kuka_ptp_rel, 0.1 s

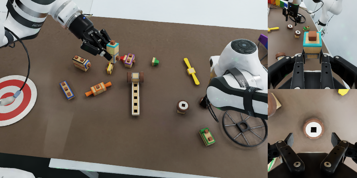R joints 47 -8 -29 -144 -7 138 -28, 426 -263 50, -1 0 -100, 80 -60 -1, 80. L joints -3 7 -8 -108 -55 82 99, 455 141 269, -46 -77 -44, -88 31 37, 32. Camera -7 8 859, 49 6 -87, 10 -99 -1

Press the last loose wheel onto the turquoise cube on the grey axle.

R: PTP_REL {A1 -0.13, A2 0.05, A3 0.09, A4 0.02, A5 0.19, A6 -0.07, A7 -0.12}
R: GRIP(80.7)
L: GRIP(0.3)
